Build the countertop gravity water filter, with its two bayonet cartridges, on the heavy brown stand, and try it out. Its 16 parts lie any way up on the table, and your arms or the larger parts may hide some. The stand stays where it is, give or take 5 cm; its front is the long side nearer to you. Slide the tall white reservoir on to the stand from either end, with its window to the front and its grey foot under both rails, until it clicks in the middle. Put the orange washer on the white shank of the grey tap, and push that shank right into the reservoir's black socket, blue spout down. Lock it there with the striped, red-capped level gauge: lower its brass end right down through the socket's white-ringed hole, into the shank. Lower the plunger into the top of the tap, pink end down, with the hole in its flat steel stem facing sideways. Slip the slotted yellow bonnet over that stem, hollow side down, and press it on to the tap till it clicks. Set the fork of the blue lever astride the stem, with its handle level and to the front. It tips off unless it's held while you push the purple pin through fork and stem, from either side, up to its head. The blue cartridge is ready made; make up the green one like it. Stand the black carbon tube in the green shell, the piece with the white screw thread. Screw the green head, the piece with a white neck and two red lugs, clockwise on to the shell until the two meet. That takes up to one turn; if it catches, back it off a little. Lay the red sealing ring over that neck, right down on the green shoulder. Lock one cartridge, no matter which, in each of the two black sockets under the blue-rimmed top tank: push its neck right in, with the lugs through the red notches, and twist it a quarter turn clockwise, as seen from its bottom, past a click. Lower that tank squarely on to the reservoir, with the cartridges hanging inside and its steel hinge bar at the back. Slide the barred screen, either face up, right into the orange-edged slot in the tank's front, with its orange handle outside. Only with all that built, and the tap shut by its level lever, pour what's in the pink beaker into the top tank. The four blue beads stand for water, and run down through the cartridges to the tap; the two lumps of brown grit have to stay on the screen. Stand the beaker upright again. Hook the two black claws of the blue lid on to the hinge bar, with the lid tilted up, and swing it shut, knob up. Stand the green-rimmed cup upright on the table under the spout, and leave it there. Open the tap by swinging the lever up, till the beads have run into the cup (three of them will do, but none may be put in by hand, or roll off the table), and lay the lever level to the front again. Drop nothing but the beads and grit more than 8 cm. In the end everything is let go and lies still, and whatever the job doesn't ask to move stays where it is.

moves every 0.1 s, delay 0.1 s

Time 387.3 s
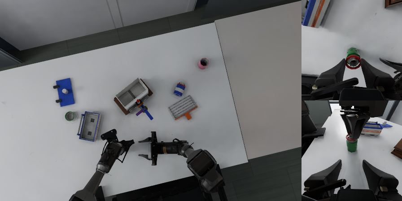C581 R486861247412547498499502600061 L462854247501600501590499543045

L500498500
L500498500
L500498500
L500498500
L500498500
L500498500
hold
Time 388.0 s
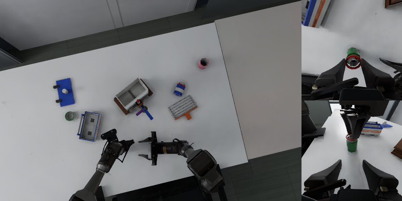C581 R486861247412547498499502600061 L462854247500600501590499543045

hold
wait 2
L501500500
L501499500500501499500
hold
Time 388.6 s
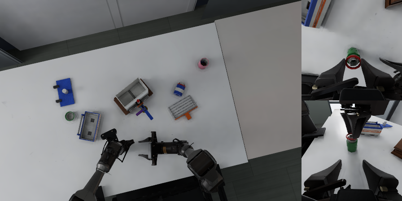C581 R486861247412547498499502600061 L462854248500600500591500542045

hold
L501501500
L501502500
L501504500
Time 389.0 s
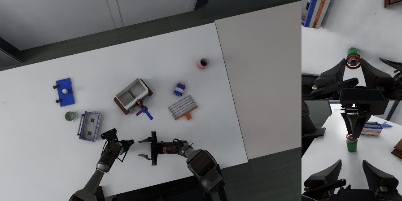C581 R486861247412547498499502600061 L462854248501600500591499542045

L501505500
L501506500
L501506500
L501505500
L501504500
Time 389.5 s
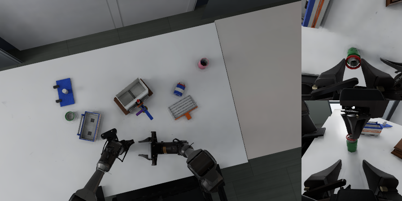C581 R486861247412547498499502600061 L462854247500600499591500542045

L501503500
L501503500
L500503499
L500503499
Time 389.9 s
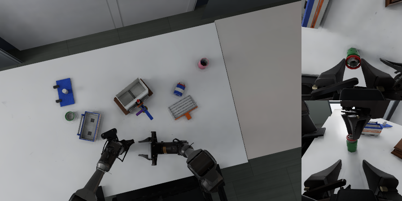C581 R486861247412547498499502600061 L462855248501600500591500542045

L500503499
L500503499
L500503499
L500503499
L500502499
L500502499
L500502499
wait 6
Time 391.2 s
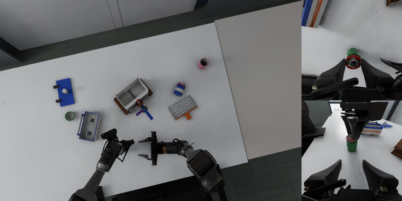C581 R486861247412547498499502600061 L462855247501600500591499542045

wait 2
L501501500
L501502501
L501503501
L501504501
L501504500
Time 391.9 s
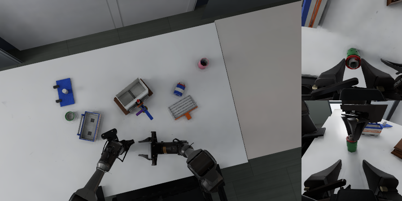C581 R486861247412547498499502600061 L462856248501600500591499542045

L500504500
L500502500
hold
hold
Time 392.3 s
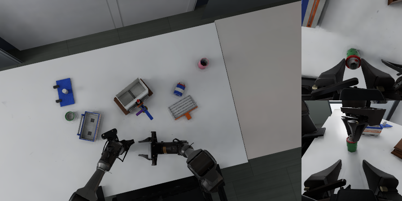C581 R486861247412547498499502600061 L462857248501600500591499542045

hold
L500501500500500500516
L500501500500500500516
L500500500500500500509
hold
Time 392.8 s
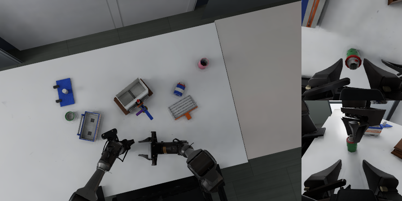C581 R486861247412547498499502600061 L462857248501600500591499542060

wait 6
L500494500
L500487500
L500479500504504500500
L500470501509507500500
L499470502514511501500
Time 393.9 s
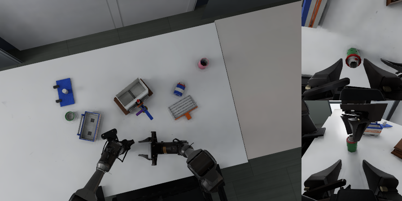C581 R486861247412547498499502600061 L462854248502600502591498541060

L497476500517514502500
L496483499518517503500
L497486501519518503500
L497486502519518503500
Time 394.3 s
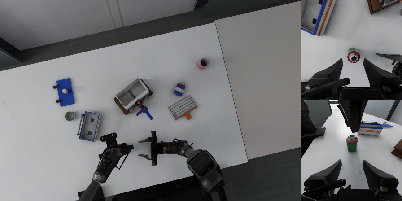C581 R486861247412547498499502600061 L461848247502598517596494527060

L497487502519518503500
L497488502519519503500
L497488502519519503500
L497489501519519503512
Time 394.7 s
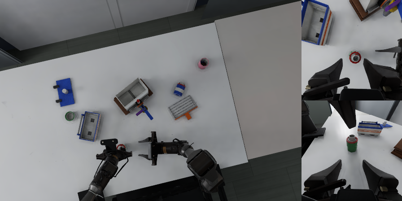C581 R486861247412547498499502600061 L460845246504594535600494506060

L498489501519520503512
L498490501519520504506
L498490501519520504500
L498491500519520504500
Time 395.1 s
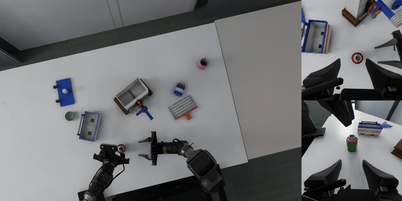C581 R486861247412547498499502600061 L458844245509586550599499485072

L498492499519520504500
L497492499518520504500
L496493499518519504500
L496494499518520504500
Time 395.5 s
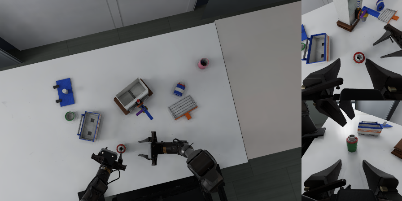C581 R486861247412547498499502600061 L456843244518577562593508464072

L497495498518520505500
L496496497518521506500
L496497496517521506500
L496501494514522505500
